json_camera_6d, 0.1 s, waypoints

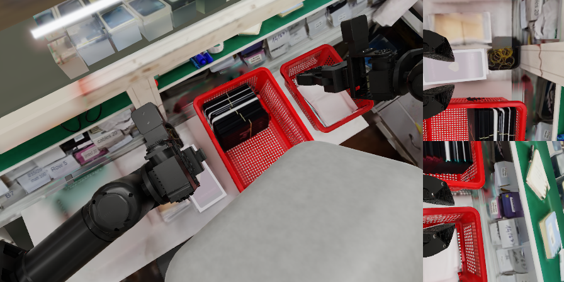R 254 -184 852, -39 -22 90, 88 -38 29, 28. L -57 50 740, 3 -2 100, 87 -49 -3, 37. Camera 889, 0 -29 -96
{"right": {"position": [0.254, -0.184, 0.852], "rotation": [-0.275, -0.900, -0.337, 0.880, -0.377, 0.290], "gripper": 0.028}, "left": {"position": [-0.057, 0.050, 0.740], "rotation": [-0.491, -0.871, 0.001, 0.871, -0.491, -0.032], "gripper": 0.037}}

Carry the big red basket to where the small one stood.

{"right": {"position": [0.219, -0.181, 0.850], "rotation": [-0.290, -0.905, -0.311, 0.875, -0.383, 0.295], "gripper": 0.028}, "left": {"position": [-0.008, 0.032, 0.755], "rotation": [-0.449, -0.891, -0.065, 0.893, -0.449, -0.024], "gripper": 0.036}}
